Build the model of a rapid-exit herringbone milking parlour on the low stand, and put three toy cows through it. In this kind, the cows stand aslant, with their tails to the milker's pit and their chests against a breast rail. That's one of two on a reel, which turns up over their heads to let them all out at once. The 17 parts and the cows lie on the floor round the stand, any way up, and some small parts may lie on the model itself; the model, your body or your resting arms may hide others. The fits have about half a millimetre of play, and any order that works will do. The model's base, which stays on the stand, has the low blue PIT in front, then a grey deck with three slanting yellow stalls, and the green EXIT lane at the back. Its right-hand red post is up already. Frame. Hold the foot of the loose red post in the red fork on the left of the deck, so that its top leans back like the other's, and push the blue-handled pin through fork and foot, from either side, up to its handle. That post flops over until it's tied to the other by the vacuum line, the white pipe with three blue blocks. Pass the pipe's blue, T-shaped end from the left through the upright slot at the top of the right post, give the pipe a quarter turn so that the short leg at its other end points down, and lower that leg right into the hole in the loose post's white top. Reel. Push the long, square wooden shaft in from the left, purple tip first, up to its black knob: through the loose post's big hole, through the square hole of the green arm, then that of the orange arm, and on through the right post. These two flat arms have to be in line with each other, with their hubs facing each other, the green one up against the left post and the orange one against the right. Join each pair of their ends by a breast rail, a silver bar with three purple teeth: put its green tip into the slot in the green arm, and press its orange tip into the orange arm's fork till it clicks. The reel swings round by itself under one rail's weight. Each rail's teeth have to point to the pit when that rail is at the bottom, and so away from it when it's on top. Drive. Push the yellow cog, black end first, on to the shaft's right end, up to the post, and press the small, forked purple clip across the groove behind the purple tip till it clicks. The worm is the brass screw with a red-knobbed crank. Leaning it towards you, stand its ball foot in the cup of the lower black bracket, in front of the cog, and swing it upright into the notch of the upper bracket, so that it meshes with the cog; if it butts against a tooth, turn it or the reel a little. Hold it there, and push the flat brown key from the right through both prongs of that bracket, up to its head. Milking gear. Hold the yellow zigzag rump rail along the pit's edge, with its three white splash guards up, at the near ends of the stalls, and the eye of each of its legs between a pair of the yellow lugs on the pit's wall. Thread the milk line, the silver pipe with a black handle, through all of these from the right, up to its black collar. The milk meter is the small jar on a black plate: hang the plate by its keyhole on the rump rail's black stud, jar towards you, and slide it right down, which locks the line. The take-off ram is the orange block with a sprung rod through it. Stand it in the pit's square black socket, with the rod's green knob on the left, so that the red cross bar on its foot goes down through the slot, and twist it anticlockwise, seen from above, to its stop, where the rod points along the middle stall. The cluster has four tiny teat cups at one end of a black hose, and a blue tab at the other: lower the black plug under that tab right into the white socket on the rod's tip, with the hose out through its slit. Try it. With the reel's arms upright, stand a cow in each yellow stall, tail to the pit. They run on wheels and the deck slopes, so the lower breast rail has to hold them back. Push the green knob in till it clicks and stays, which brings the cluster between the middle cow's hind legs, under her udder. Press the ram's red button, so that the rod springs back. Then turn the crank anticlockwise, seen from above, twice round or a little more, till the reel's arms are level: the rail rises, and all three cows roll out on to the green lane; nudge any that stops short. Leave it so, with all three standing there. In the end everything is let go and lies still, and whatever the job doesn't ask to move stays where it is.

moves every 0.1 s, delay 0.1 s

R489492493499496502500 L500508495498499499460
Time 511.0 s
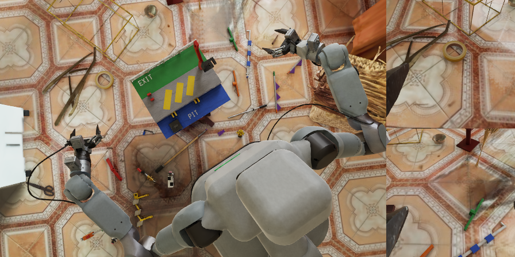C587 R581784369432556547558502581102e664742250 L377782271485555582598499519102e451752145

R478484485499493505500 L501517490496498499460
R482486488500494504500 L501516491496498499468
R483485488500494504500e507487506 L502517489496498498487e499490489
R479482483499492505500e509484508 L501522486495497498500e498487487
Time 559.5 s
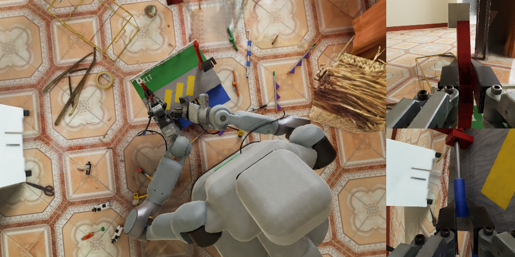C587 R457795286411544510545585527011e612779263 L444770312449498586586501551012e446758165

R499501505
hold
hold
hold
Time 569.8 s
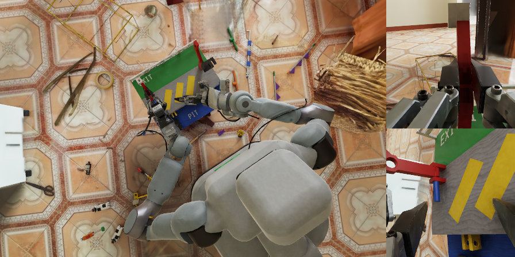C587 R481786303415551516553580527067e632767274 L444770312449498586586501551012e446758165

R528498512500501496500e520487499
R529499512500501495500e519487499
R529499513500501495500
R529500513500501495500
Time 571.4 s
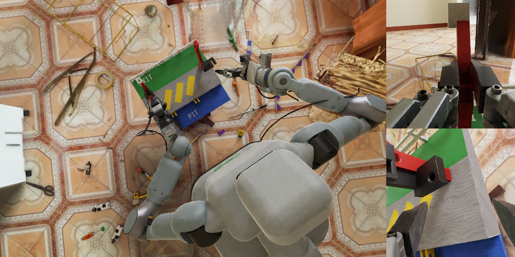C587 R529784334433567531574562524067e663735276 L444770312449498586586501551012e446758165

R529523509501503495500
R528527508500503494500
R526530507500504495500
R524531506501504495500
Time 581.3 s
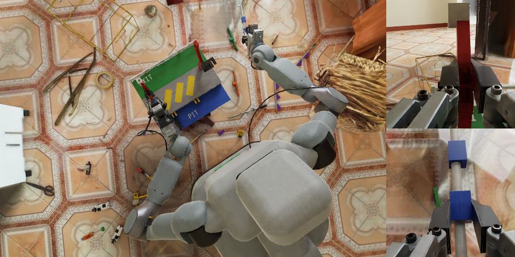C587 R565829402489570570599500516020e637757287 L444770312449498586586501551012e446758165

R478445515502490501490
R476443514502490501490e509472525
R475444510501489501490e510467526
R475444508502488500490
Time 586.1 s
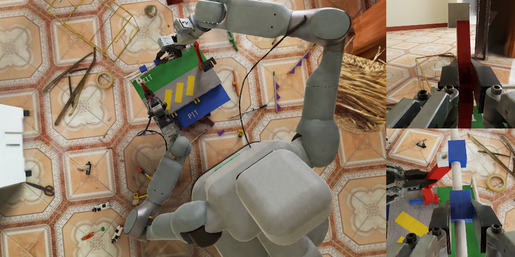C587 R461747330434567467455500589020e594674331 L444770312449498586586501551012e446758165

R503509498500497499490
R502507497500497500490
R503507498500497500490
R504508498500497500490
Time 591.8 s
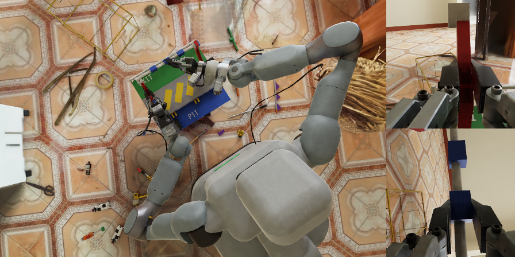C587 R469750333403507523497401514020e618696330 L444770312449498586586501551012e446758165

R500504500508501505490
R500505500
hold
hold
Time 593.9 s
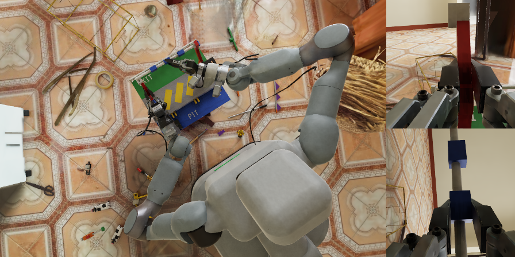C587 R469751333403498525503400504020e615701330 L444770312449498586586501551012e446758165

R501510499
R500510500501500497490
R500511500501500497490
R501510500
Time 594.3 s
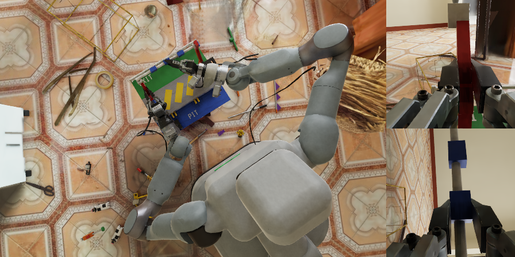C587 R469752333403499524502400502020e614701331 L443770312449498586586501551012e446758165

R501510500
R501510500
R502510500
R502510500
R502510500
R501509500
R501509500
R501508500
R501508500
R502508500
R502508500
R501508500
R501508500
R502508500
R502508500
R501508500
R501508500
R502503500499501499490
R502499500498500500490
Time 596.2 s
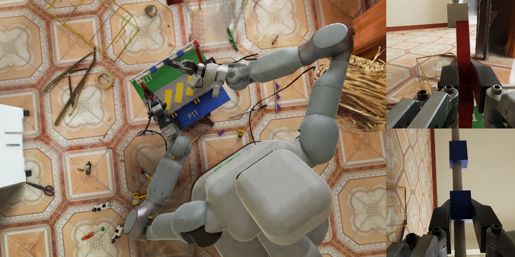C587 R468752333403499524501400501020e614701331 L443770312449498586586501551012e446758165

R502495499498500501490
R501489499498500503490
R501490499499500503490
R501491499
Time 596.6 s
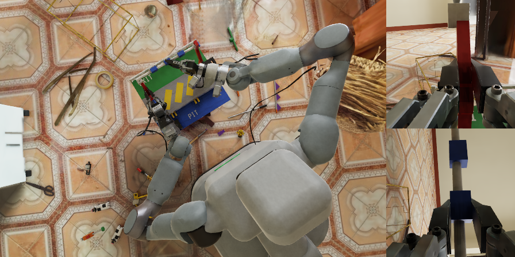C587 R469752333403500524501400504020e615701330 L444770312449498586586501551012e446758165

R500494499
R500494499
R500495500
R500495500
R500497500
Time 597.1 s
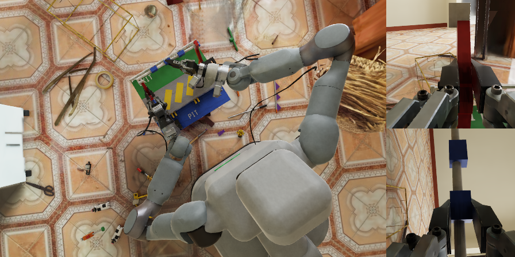C587 R469751333403499524502400504020e615701330 L444770312449498586586501551012e446758165

R500497500
hold
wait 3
R499500500501500500490
R499501500503500499490
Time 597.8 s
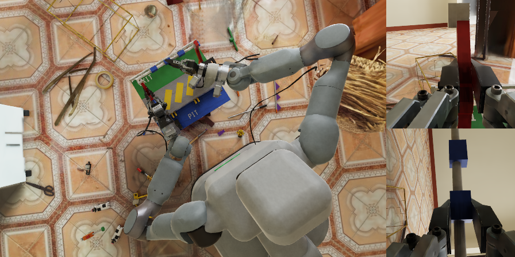C587 R469751333403498524503400504020e615701330 L444770312449498586586501551012e446758165

R499504500503500499490
R499507500502500498490
R499509499
R500509499501500497490
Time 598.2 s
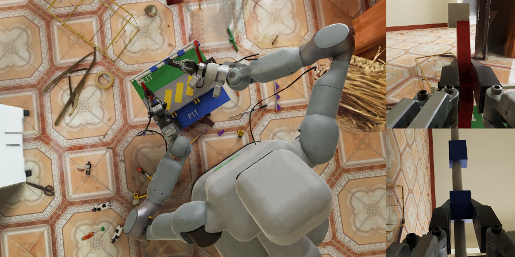C587 R469751333403498525502400501020e615701330 L444770312449498586586501551012e446758165

R500509499
R500509499501500498490
R500508499
R500506499
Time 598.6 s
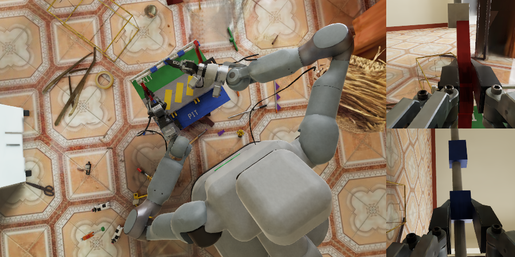C587 R469753333403500525500400499020e614701331 L443770312449498586586501551012e446758165

R500504499
R500504499
R500504499
R500504499
R500503499
R500502499
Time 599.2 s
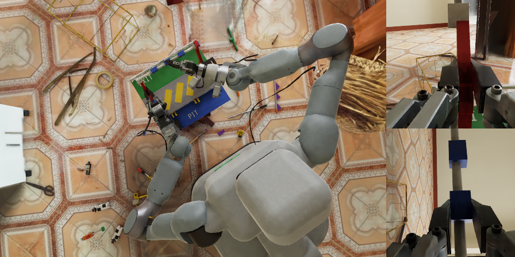C587 R469754333403500525499400499020e614701331 L443770312449498586586501551012e446758165

hold
hold
R499500499500500500514 L501500500500500500514
R499500499500500500509 L501500500500500500509
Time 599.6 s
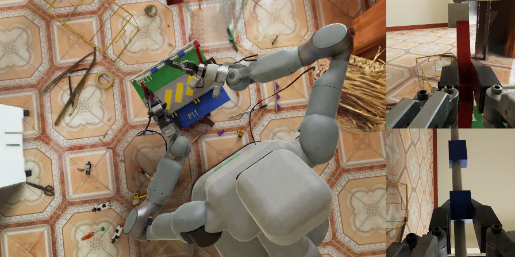C587 R469754333403501525499400499020e614701331 L443770312449498586586501551014e446758165

R500500499500500500507 L500499500500500500505
hold
hold
hold
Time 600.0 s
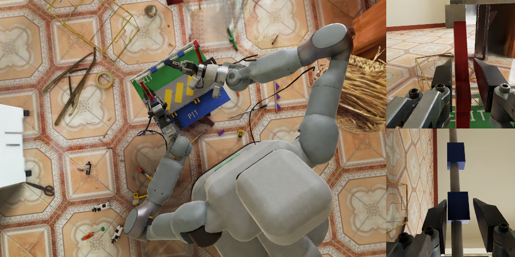C587 R469754333403501525499400499028e614701331 L444770312449498586586501551021e446758165

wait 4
R511500498500500500528 L505500490500500500540
R523500495500500500528 L511501480500500500540
R531496494499500499519 L515505474500500498538
R532490492499500499505 L515507472499499496520
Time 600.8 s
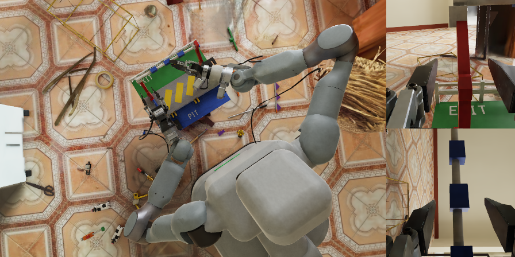C587 R475755332403501525499400499053e619700329 L446770307449498586586501551056e446757162

R521491494 L511505481499499497509
R519488495498499498500e530494485 L506507486500498495500
R524482498497500495500e542489477 L502511483499496492500
R528473501498501496500 L502514481498495491500
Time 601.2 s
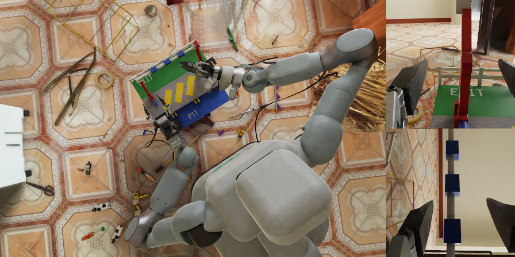C587 R486752330403506525494400501055e633697323 L449773299446503584584496554070e447756157

R516478496 L502507488500497494500e509504492
R519485499499500497500 L502512484500495492500e512504489
R527487500498500494500 L501518475499492487500
R532485505499501493500 L503522471498492485500
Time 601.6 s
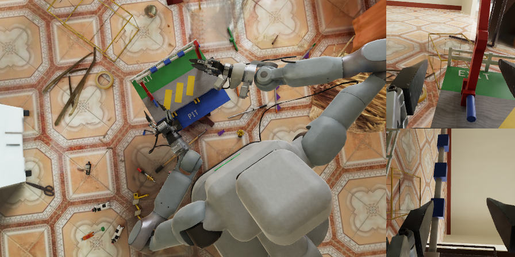C587 R496745331404513526488401504055e648693312 L449779291440511579578486561070e451757153

R531489506500501492500 L503519472498492486500
R530495510501501492500 L502520472498492486500
R530499513501501492500 L501520472499492486500e516499480
R527508516502501492500 L500520471498492486500e518498478
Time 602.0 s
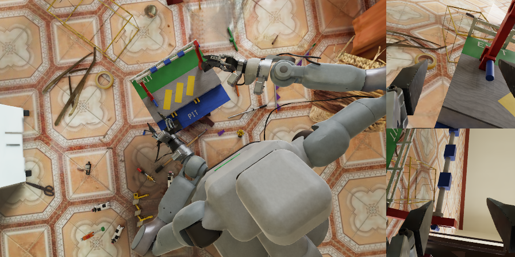C587 R510744333407526526475403505055e662695296 L450788279435527571566473570070e455756147

R524512518503501492500 L501521471498492486500
R521520520503501492500 L500520472499491486500
R519521521504501492500 L500521471498491486500
R517527519503501492500 L499520471498492487500e511492481
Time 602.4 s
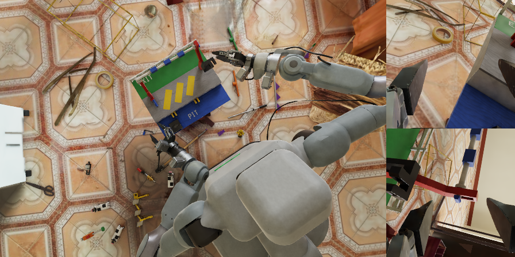C587 R519750340411535528463407501055e667697288 L450797267434543562550463578070e459754140

R515528519503500493500 L498520472498492487500e513491480
R512531518503500492500 L498522471498491487500
R511531519503500493500 L498521473499491487500
R511531518503500493500 L498522473498491487500
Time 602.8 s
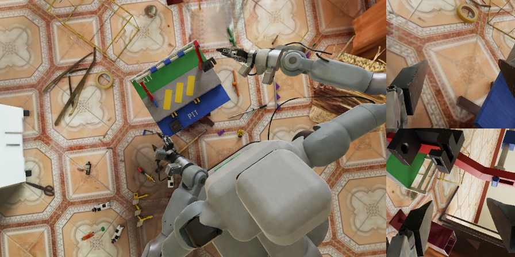C587 R525761347415543531454412496055e666696291 L450807255437558552531457585070e462750133

R512532518503501493500 L497521474498491486500e509489483
R510531518503500493500 L497522475498491485500e513489482
R511532518503500493500 L497523474497491485500
R512531520503500493500 L497523476497491485500
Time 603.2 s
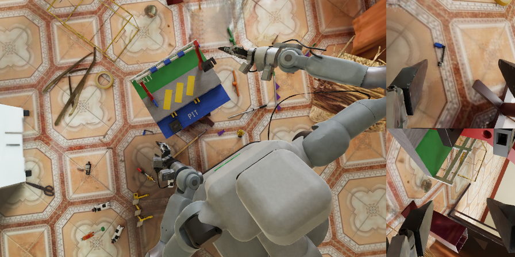C587 R529774354420550533445417492055e662695296 L450818244446573542509456589070e464745127

R512532519503500493500 L496522478498491485500e510492488
R512530520503500493500 L496523478497490485500e516496488
R513531519503500493500e491506511 L496525477496490485500
R513530520504500493500e492508510 L494526480497491485500
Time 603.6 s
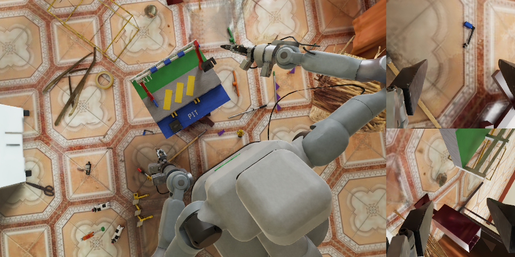C587 R533786361425556535437423488055e658694302 L451828235461586532487460591070e467742123

R514530521503501493500 L492528478497490485500
R513527522503500494500 L490529477497490486500
R514527522504500494500 L490530479497490486500
R516529521503500493500 L490531478496490485500e510509501
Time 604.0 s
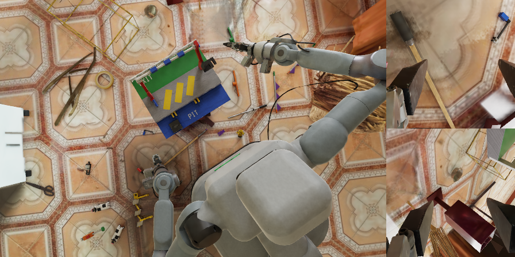C587 R538797369430561538430430484055e654697307 L451839227480595525467470589070e469741121

R515528521503499493500 L488530479496490485500
R516526522503499493500 L487530480497490486500
R518526522503500493500 L487531480497490487500
R518525522503499494500 L489532479496490486500
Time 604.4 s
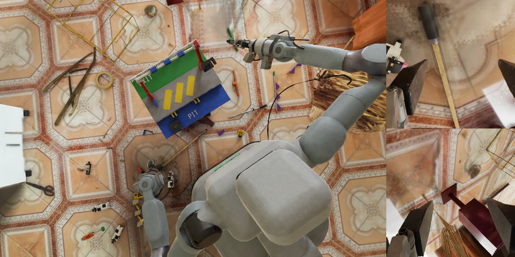C587 R545808377436566540424438480055e649698311 L448851219499598519450483585070e471744123

R518525523503499494500e491510507 L489532479497491486500
R518527522502499492500e490512508 L488528482497492488500
R516528520502499492500 L490525483497492489500
R512529518503499492500 L494515492498495494500e508515509
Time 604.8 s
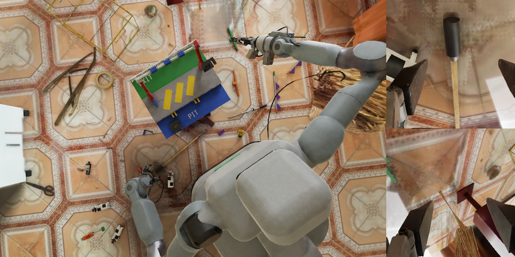C587 R551819385442570541419446476055e644702315 L445862212517597516439497579070e470749127

R513531516503499491500 L497507495e512512505
R512534513503499490500
R511534513503499490500
R509535510503499489500
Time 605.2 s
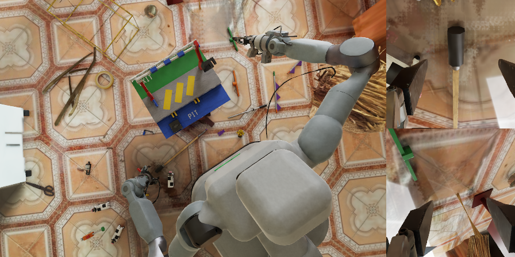C587 R555832391450575543413458473055e637707320 L444864210519597515436501577070e472753129

R509535511503499489500
R507535508502498489500e479521507 Le509505501
R508535508503499489500e479523505 Le509506501
R506535507503500490500
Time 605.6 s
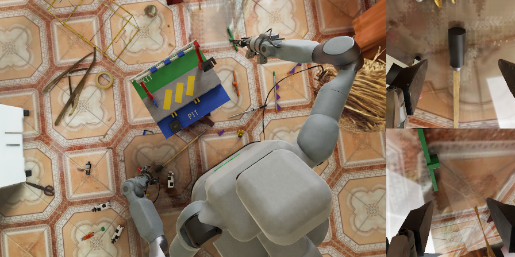C587 R559846394462581545408474469055e628713324 L444864210519597515436501577070e474754129

R503533506502499490500
R504520505501499493500
R504517505502499494500
R504519504502500494500
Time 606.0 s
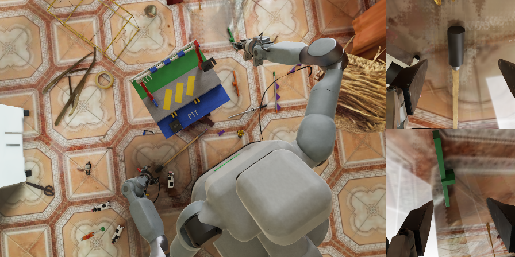C587 R560857396471583547407486468055e619720326 L444864210519597515436501577070e474754130

R501520500501499494500
R503515503501500495500
R503511504501500496500
R502510502501500497500
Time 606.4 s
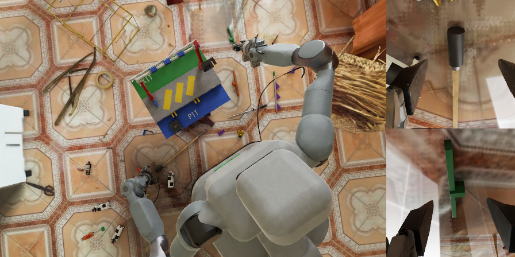C587 R560864396477584548406493467055e613725326 L444864210519597515436501577070e474754130

R502509501501500497500
R501508501500499497500
R500507502500499498500
R501507502501500498500e496508497
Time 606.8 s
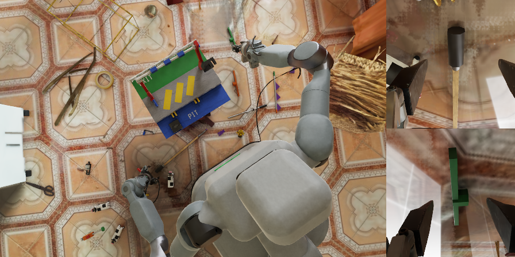C587 R561867397480585549406497466055e610727326 L444864210519597515436501577070e474754130

R501506500
R499503500
R499500502
R499500501
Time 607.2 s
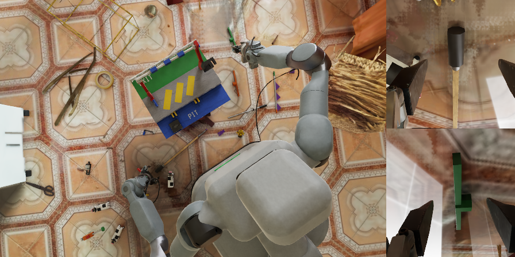C587 R561869397481585549406499466055e609729325 L444864210519597515436501577070e474754130

R498500501
R498499501
R498499500
hold
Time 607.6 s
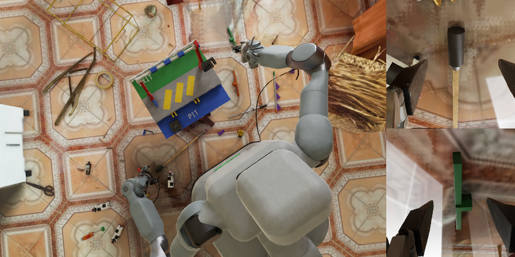C587 R561869397481585549406499466055e609730325 L444864210519597515436501577070e474754130

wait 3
L503508501496500497487
L505516503491499493487
L504519506489498491490
L503519505490498492500
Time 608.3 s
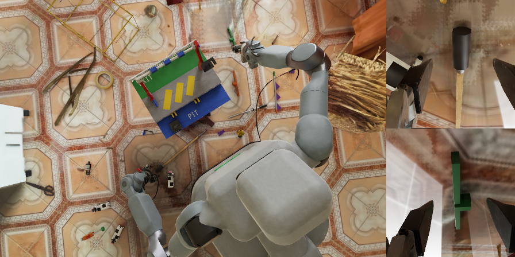C587 R561869397481585549406499466055e609729325 L446868211526596507436512576059e471758136

L501513503494499496500
L503511500e490499507
L504511499e492497502
L502511496
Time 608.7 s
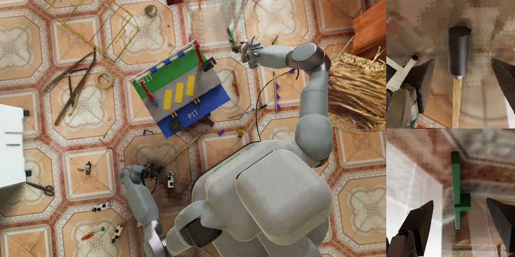C587 R561869397481585549406499466055e609729325 L447873213531595501436520574057e467762143

L502509498
L503508500
L502505500
L501505500
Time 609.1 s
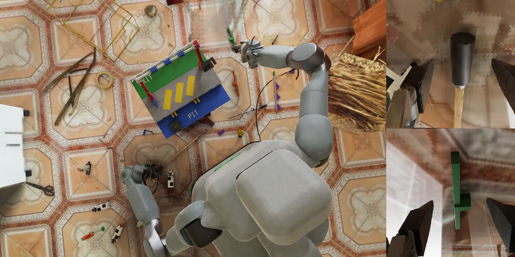C587 R561869397481585549406499466055e609729325 L448877212531595500436521574057e467762144

L502506500
L504508500
L502505500e496498501
L501502500e495497500
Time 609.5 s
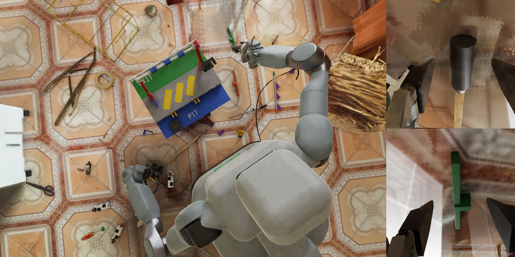C587 R561869397481585549406499466055e609729325 L448879212531595501436520574057e467763145

L501502498
L501502498
L501502498
L501502498
L501502498
L501502498
L501502498
L501502498
L501502498
L501502498
L501502498
L501502498
L501502498500500500460
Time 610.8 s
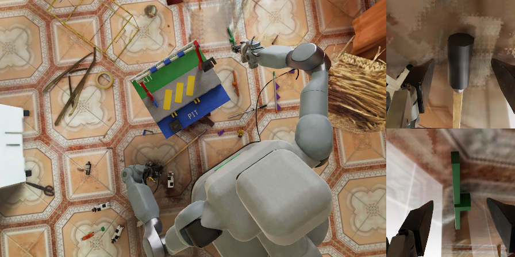C587 R561869397481585549406499466055e609729325 L448879213531595501436520574057e466763145

L501502498500500500460
L502502496499500499460
L501501498499500500473
L500500499500500500478
